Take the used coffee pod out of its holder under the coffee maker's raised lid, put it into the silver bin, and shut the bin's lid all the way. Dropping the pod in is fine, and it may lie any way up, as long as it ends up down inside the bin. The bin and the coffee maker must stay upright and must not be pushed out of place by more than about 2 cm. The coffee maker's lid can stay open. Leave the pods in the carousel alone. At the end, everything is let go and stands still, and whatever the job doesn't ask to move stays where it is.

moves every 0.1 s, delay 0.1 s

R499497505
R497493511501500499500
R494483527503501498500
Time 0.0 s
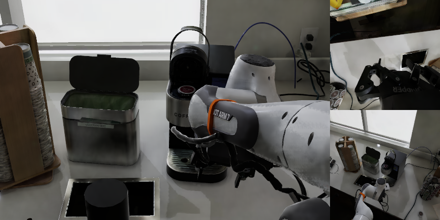C530 R531673455484598509402483511088e556586333

R490473542504501496500
R486463559505502495500
R483458570505502493500
R483455578505502492500
R483455582504503492500
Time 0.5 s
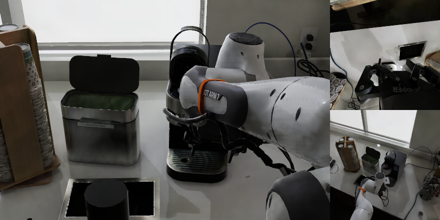C530 R526660472488598518402486511088e553581343

R484456584504503492500
R484456584504503492500
R484459586504503492467
R483462586504503492467
R483470586503503493469
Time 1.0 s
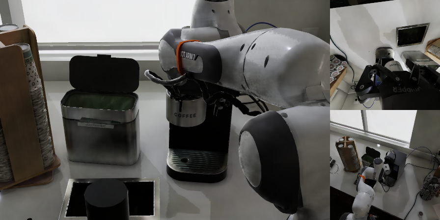C530 R520646498496596526401492512081e549576363

R483477585502503493479
R485485576501503494488
R487490568500503495500
R491494551500502497500
R494495537499502497500
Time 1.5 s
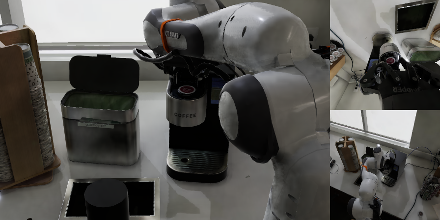C530 R514639524502595531401498513055e546576387

R498495521499502498500
R500495511499502498500
R501495504
R502495501
R502496500
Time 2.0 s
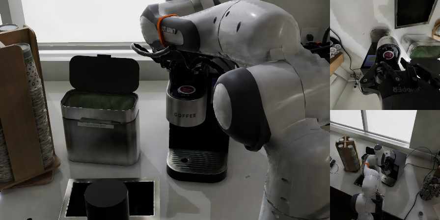C530 R513639531502595532401498514055e545578395

R502497500
R502498500
hold
hold
hold
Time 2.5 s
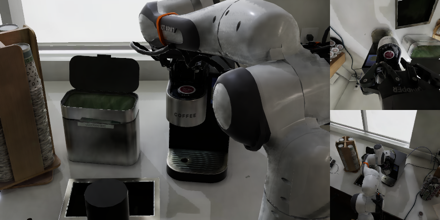C530 R513638531504595531401500515055e545578395

hold
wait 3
R502505504
R504511508
R508520514
R510526520
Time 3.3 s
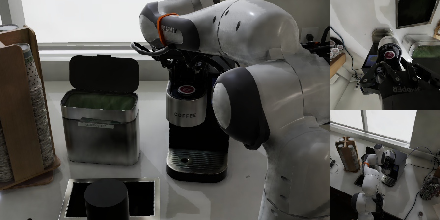C530 R514640532505595530401500516055e545579397

R508526519
R506524517
R503519511
R501515507
R500511504
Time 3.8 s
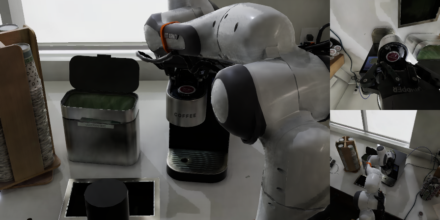C530 R516648537505596529401500516055e545580402

R501510502
R501507501
R501505501
R501504501
R501503501
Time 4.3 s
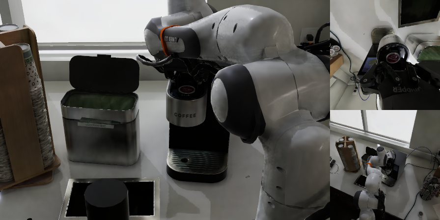C530 R516650537505596529401500516055e545581402

R502502500
R502501498
R501500497
R501500497
R501500497
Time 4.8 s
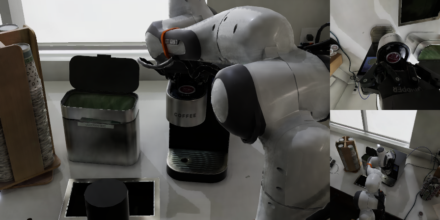C530 R516651538504595531401499516055e545580402

R500500497
R500500498
hold
hold
R500499499499500500485
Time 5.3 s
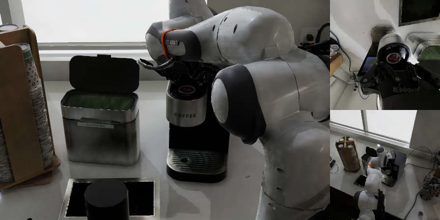C530 R516651537505595531401500515055e545580401

R500499499499500500485
R500500499499500500486
R500501498498500500490
R500501498498500500490
R500501498498500500490
R500501498
R500501498
R500501498
R500501498
R500501498
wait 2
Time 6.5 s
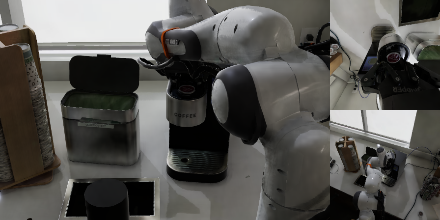C530 R516650537505595532401500515050e545580401

hold
hold
hold
hold
hold
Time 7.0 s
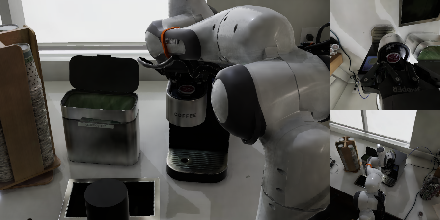C530 R516650537505595531401500515050e545580401

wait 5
R500494498
R500489498
R500480498
R500471498
R500462497
R499455497
R499452496
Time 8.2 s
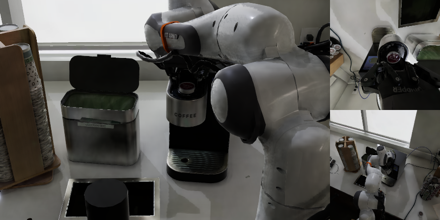C530 R516646536505596528401501515050e545580402

R498453497503500501490
R489459500505499501490
R481465504506498501490
R460477510509495502490
R444487515511493502490
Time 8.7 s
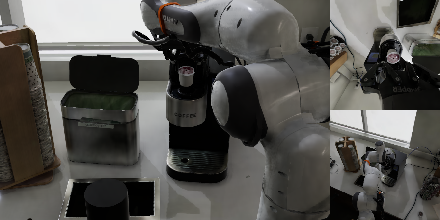C530 R513632533505595530401501513050e544580399

R426493520514492501490
R415496526517491501490
R410504533519491501490
R409511537519491502490
R415522544519491503490
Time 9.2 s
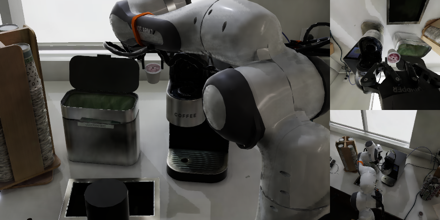C530 R485633536501591542400501500050e539582403

R419531548518492503490
R424537551518492504490
R425539551517492504490
R432533546515492505490
R439526541514493505490
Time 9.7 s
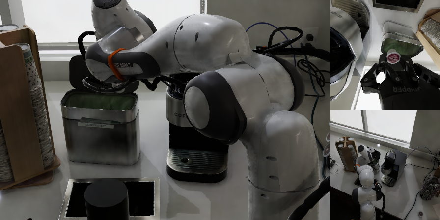C530 R463647546497584554401503490050e533587413

R453514534512495505490
R463505528510496505490
R474497522508497505490
R481491517507498505490
R485489514507499505490
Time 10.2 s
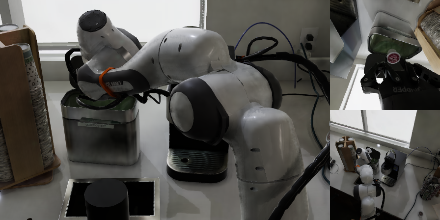C530 R451656553493581559401503485050e527595421

R487490512507499504490
R487491511506499504490
R487492510506499505490
R488494509505499504490
R492496507503500503490
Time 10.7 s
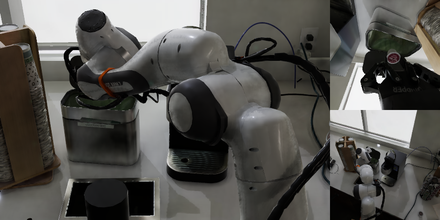C530 R449654555491578562401502484050e527595422

R495498504
R498499502
hold
hold
hold
